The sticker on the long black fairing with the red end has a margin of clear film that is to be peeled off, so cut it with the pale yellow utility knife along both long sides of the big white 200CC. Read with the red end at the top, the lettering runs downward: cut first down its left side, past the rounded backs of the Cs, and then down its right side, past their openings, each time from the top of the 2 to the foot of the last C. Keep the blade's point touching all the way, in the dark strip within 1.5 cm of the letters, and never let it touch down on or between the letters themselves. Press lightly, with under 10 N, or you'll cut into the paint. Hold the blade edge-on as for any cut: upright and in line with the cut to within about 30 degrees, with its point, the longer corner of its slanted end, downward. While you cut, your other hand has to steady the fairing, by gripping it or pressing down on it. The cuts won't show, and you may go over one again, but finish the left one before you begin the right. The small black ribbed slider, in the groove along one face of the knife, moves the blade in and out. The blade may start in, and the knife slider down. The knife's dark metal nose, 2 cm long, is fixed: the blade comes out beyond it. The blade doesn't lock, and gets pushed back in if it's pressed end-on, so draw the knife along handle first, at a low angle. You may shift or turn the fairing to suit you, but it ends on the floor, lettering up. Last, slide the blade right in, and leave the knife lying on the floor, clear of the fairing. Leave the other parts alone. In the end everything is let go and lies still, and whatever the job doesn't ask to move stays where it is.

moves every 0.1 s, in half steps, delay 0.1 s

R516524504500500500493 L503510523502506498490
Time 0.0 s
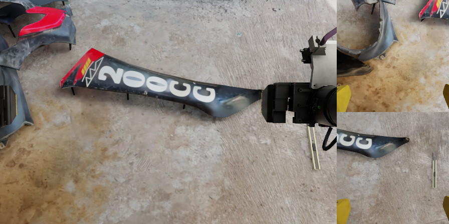C565 R567635323498587549600501502094 L430640320497591542600501506094

R529546507498502500493 L507520545504510496490
R541566511498500500486 L514532568507516495480
R543564515502498500489 L520538583509520495485
R540554519508496499494 L522534585513522493492
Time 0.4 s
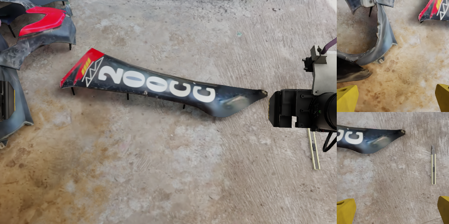C565 R573647323499590543600502498078 L431645326500591541600499502071

R540552521510494499489 L524530585515524494484
R540552523510494499490 L526530584517524494484
R540552523510494499494 L529530582517524494491
R539556525508494499489 L531536580517524494484
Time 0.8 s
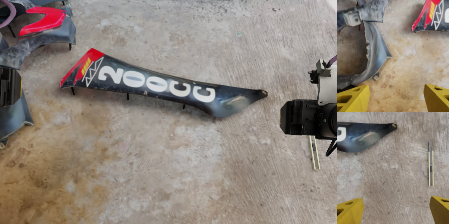C565 R580656324500590543600502497067 L433651336505590544600497494055

R541560527508494499489 L533536580517526492484
R541562527506494499494 L533536576517526492491
R543566527506494499489 L535538577517526492483
R543566527506494499490 L540540575517526492484
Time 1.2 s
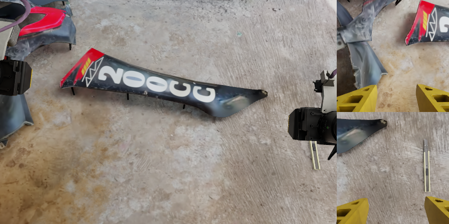C565 R587667326500590543600502496054 L437658346512588547599495484035

R543564525506494499494 L540540571517526492491
R543564525506494499489 L544544570519526492484
R545566525506494499489 L545546566519528492485
R543564525504494500494 L547544564519528492493
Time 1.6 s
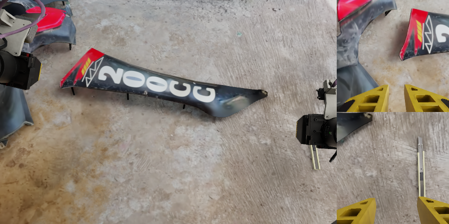C565 R594679328500591542600502495039 L442666355520585549596493474011

R544568523504496500500 L547544562519528492493
R544566523504496500500 L550544558519528492493
R540562521504496500500 L548542552519526492500
R528542517506496499500 L540528541517522492500
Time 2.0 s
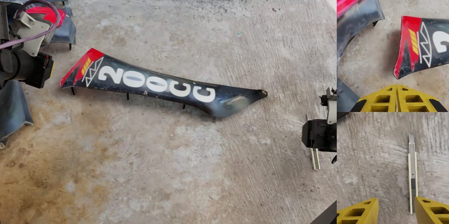C565 R603692330501591541600502494036 L448676363528582550592492462000

R520536516506494499500 L534524534515520492500
R516532514506494501500 L531518530515518494500
R517534512 L531522526513518493500
R515534508 L532524520511516493500
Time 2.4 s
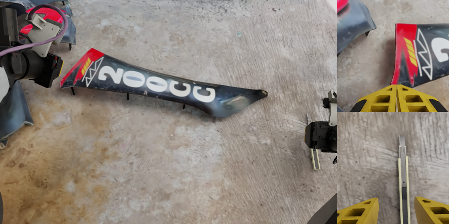C565 R607696332502591542600500495036 L451680366532579552590492456000

R509526507 L528520517509514495500
R505522507502496502500 L524514517509514495500
R504522504 L524512517509512495500
R504522504 L522512515507512495500
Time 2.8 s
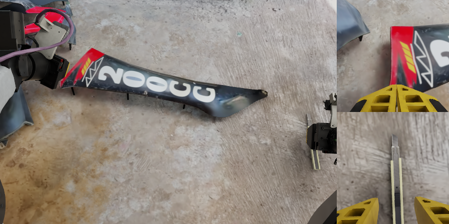C565 R609700333502591542600500495036 L454683368535577552588492453000

R504524502 L523514513507512495500
R502522500 L521514511505512495500
R498516500 L517512508505510495500
R494510499 L516508504504508496500
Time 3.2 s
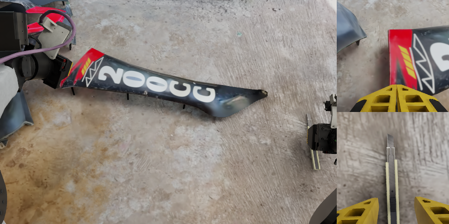C565 R611702333503591542600500495036 L455685369537576553586492450000

R492508499 L516504504504508496500
R490510499499498506500 L514504502502508496500
R490510499499498506500 L514502504502506496500
R492508497 L512502503502506496500
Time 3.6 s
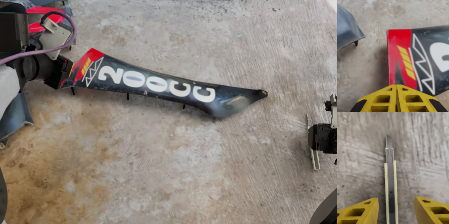C565 R611703333502590543600500495036 L456685369538576553586492449000

R494506497 L510502503502506496500
R496502500 L508504501
L504502500
hold
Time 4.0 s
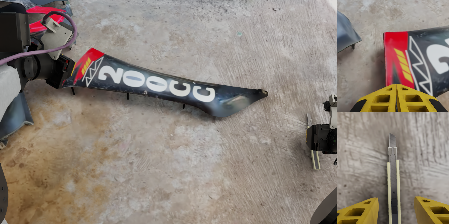C565 R610703333500590543600502496036 L457685370540575553584492447000

hold
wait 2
R498506498 L498510500
R498510498 L498518500
R498516498 L498530500
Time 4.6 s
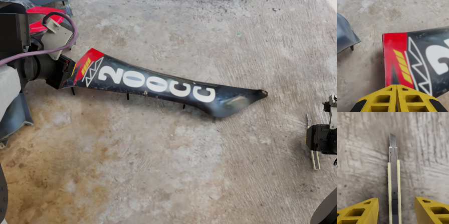C565 R610704333500590543600502496036 L457686370541575553584491447000

R500518500 L498536500
R504518504 L498536502
R505518507 L498534504
R507510509 L497518506
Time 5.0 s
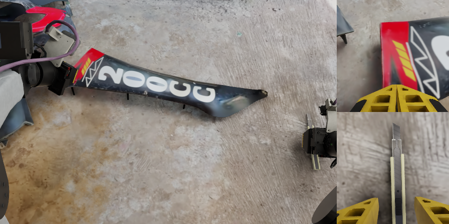C565 R609707332499591541600503496036 L457692369541576551584490447000

R507510509 L498514504
R507508509 L496522498
R505510507 L495528493
R503506506 L495528489
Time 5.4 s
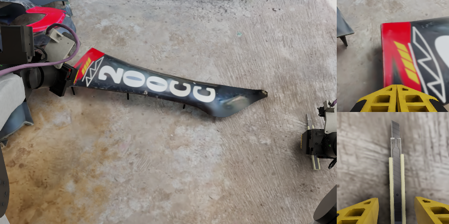C565 R609709332499591541600503496036 L457693370542573554584492446000

R505504507 L494534485494498503500
R505504507 L492538479492496503500
R505506507 L491544475490496503500
R504508504 L491548473487496505500
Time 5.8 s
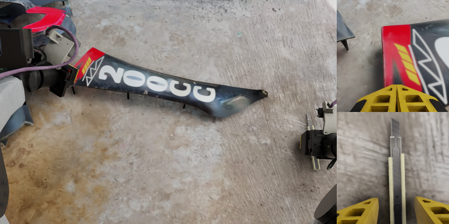C565 R609711332499591541600503496036 L457693370543570557583493445000

R505506507 L491550471485496504500
R505502507 L489550471483496506500
R504502504 L489550471481494506500
R502502502 L489550471481494506500
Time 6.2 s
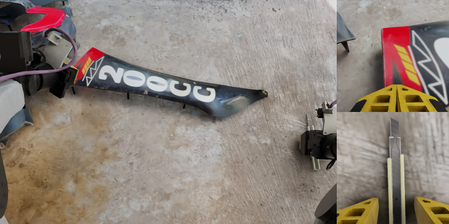C565 R610711333499591542600502496036 L457693371544568558583494445000

L489550471481494508500
L489550471479494508500
L489550471479494508500
L491550471479494508500
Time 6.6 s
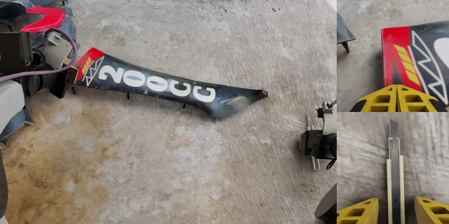C565 R610711333500590543600502496036 L457693371544568559583494444000

L491550471479494508500
L489550471479494508500
R500502498498500500464 L491550471479494506500
R500502498498500500464 L491550471479494506500
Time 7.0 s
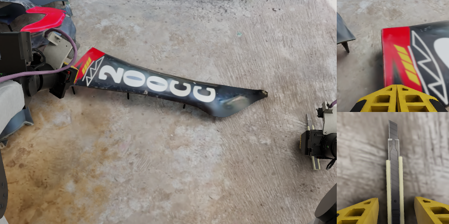C565 R610711333500590543600502496016 L457693371544568559583494444000

R500502498498500500484 L491550471479494508500
R500502498498500500485 L489550471479494508500
R500502498498500500485 L489550471479494508500
R500484498 L489550471479494508500
R500468498 L491550471479494508500
R500442498 L491550471479494508500
R502416500 L489550471479494508500
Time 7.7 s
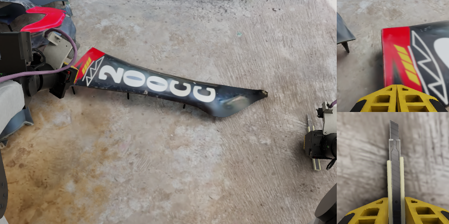C565 R609711332498591541600503496015 L457693371544568559583494444000

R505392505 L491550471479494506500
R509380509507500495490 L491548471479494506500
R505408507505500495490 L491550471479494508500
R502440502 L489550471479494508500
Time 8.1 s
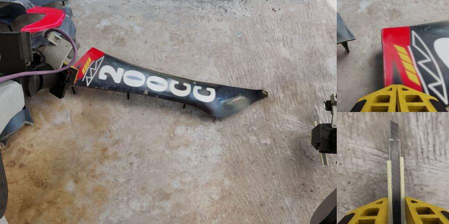C565 R610700333499591541600503496010 L457693371544568559583494444000

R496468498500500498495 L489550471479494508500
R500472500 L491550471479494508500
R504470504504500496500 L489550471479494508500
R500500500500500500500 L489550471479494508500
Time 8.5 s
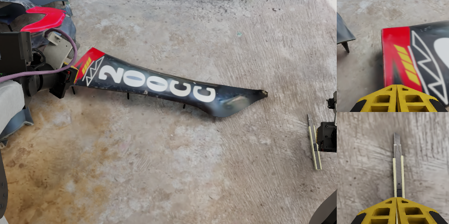C565 R609698332498592539600504496000 L457693371544568559583494444000

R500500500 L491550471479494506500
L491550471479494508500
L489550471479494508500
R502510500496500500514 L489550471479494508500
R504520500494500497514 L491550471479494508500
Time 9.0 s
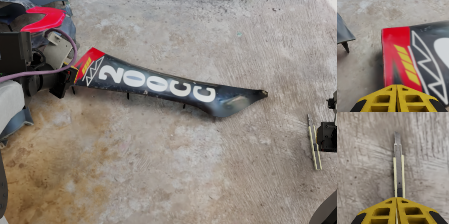C565 R609698332498592539600504496002 L457693371544568559583494444000

R506534503488498497531 L491550471479494508500
R507546505486498496521 L489550471479494508500
R509548507488498497511 L491550471479494506500
R513540510493498495500 L491550471479494506500
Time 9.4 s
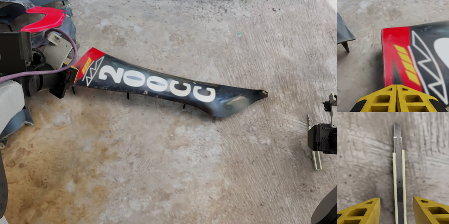C565 R609704331497595532600504496033 L457693371544568559583494444000

R513524512497498494500 L489550471479494508500
R511520511 L489550471479494508500
R507520511 L489550471479494508500
R505524511 L489550471479494508500
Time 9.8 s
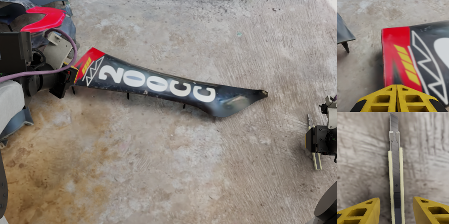C565 R611707331499595530600502495033 L457693371544568559583494444000

R503528508 L491550471479494508500
R500532504 L491550471479494508500
R498534502 L489550471479494508500
R496530500 L491550471479494506500
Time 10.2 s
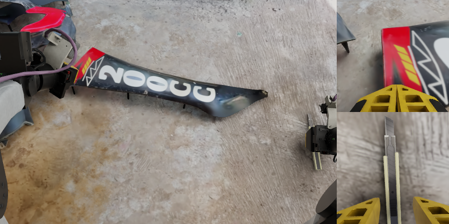C565 R611709332500595531600501495033 L457693371544568559583494444000

R496522502 L491550471479494506500
R498516502 L489550471479494508500
R498514502 L489550471479494508500
R496516500 L489550471479494508500
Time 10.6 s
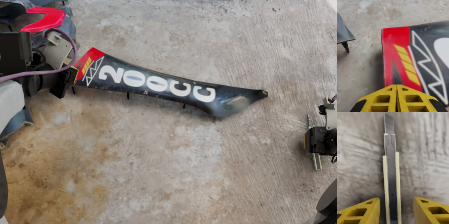C565 R611710332500595531600501495033 L457693371544568559583494444000

R496516500 L491550471479494508500
R496514500 L489550471479494508500
R496508500 L489550471479494508500
L491550471479494508500
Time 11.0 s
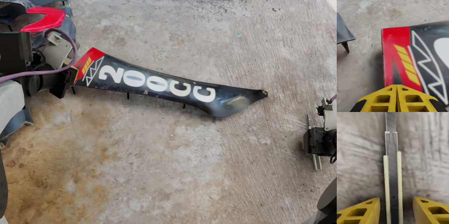C565 R611712332500595530600501496033 L457693371544568559583494444000

L489550471479494508500
L491550471479494508500
L491550471479494506500
R498502504500500502494 L491550471479494506500
R495502507500500502494 L491550471479494508500
R497502506500500500493 L489550471479494508500
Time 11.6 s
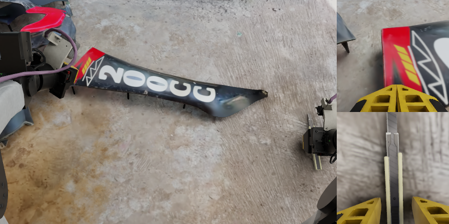C565 R611712332500595531600501497028 L457693371544568559583494444000

R498504504 L489550471479494508500
R500504504498502502473 L491550471479494508500
R500504502498502502475 L489550471479494508500
R502504500498502502485 L491550471479494508500
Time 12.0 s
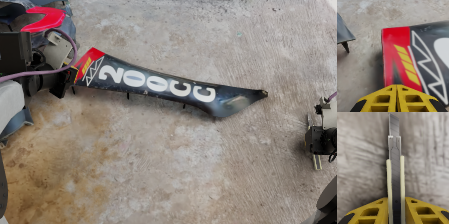C565 R610712333500595531600501498015 L457693371544568559583494444000

R502504500498502502485 L491550471479494506500
R502504500498502502485 L491550471479494508500
L489550471479494508500
L489550471479494508500
L491550471479494508500
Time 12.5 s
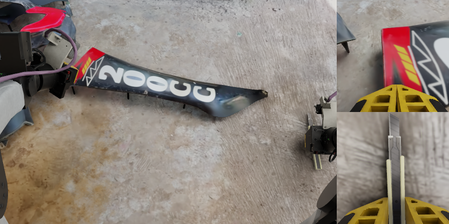C565 R610712333500595531600501498015 L457693371544568559583494444000

R500504498 L491550471479494508500
R498504496 L491550471479494508500
R498504496 L491550471479494506500
R498504496 L491550471479494506500
R498504496 L491550471479494506500
R498490496 L489550471479494508500
R496476496 L489550471479494508500
R494456497 L489550471479494508500
R494436499 L489550471479494508500
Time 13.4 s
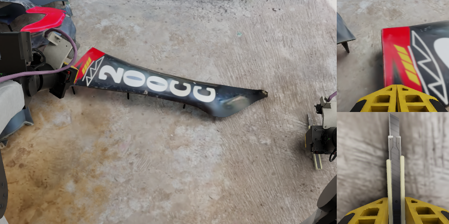C565 R610712333499596529600502497015 L457693371544568559583494444000

R494418503 L489550471479494508500
R495404505506502497490 L489550471479494508500
R494396503509502495490 L489550471479494508500
R494394503508502497490 L489550471479494508500
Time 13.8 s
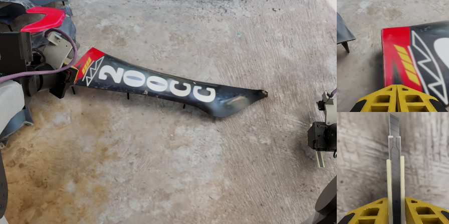C565 R609705333498596527600503497015 L457693371544568559583494444000

R494418499506502497490 L491550471479494508500
R494442499 L489550471479494508500
R494460497 L489550471479494508500
R496464500 L491550471479494506500
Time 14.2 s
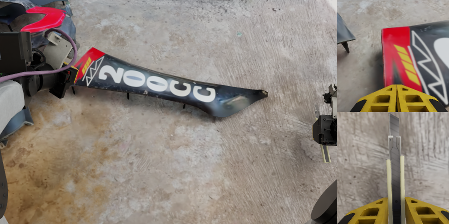C565 R609698333498596528600503497015 L457693371544568559583494444000

R500464502506500497490 L491550471479494506500
R502462504508500497490 L489550471479494508500
R501464506508500497490 L489550471479494508500
R503472506506500497490 L489550471479494508500
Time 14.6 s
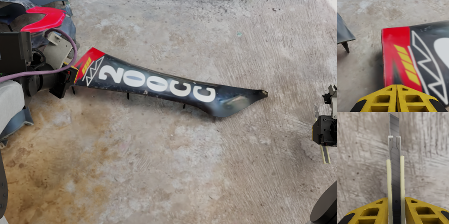C565 R608695333499596528600502497015 L457693371544568559583494444000

R502486504 L489550471479494508500
L489550471479494508500
R498504500 L489550471479494508500
R498504500 L491550471479494508500
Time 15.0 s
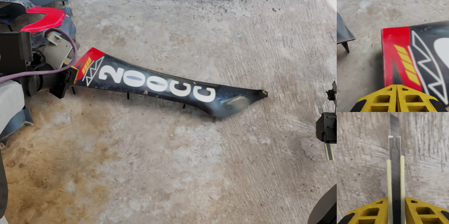C565 R609693333500595530600501497015 L457693371544568559583494444000

R498504500 L489550471479494508500
R498504502 L489550471479494508500
L491548471479494506500
L491550471479494508500
R500504500 L489550471479494508500
L489550471479494508500
L491550471479494508500
L491550471479494508500
L489550471479494508500
L491550471479494506500
L491550471479494506500
L491550471479494508500
L489550471479494508500
R493504511501492494490 L489550471479494508500
R487504523503484488490 L489550471479494508500
R477504540505472478490 L491550471479494508500
R472506547505464472490 L489550471479494508500
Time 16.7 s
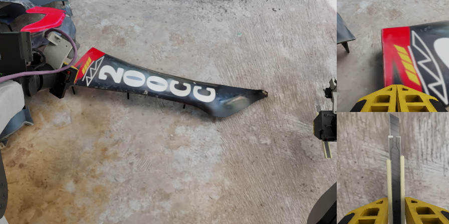C565 R607693335500595531600500501015 L457693371544568559583494444000

R470504551508460467490 L491550471479494508500
R474502551508458463490 L491550471479494506500
R474496553511458461490 L491550471479494508500
R473490555513458459490 L489550471479494508500
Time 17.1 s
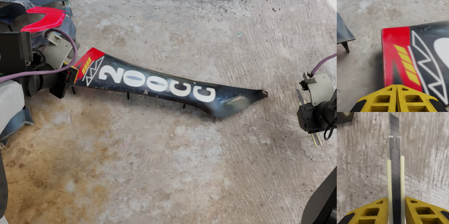C565 R599695343504594535597488521015 L457693371544568559583494444000

R469486557515460459490 L489550471479494508500
R465482554517460460490 L491550471479494508500
R463476556517460458490 L491550471479494508500
R461470556519460458490 L489550471479494508500
